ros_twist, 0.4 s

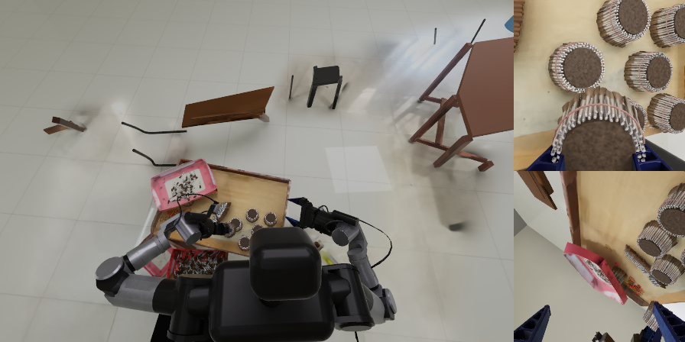R 340 -133 220, 55 62 -55, -76 11 -64, 87. L 277 165 129, 19 -48 -86, -23 -87 44, 48. Camera 27 40 1240, 45 -3 -89, -5 -100 1

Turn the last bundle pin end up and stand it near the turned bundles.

right_twist: {linear: {x: 0.000, y: -0.016, z: -0.008}, angular: {x: 0.00, y: 0.00, z: 0.00}}
right_gripper: {position: 0.088}
left_twist: {linear: {x: -0.048, y: 0.055, z: -0.097}, angular: {x: 0.69, y: -0.05, z: 0.04}}
left_gripper: {position: 0.037}
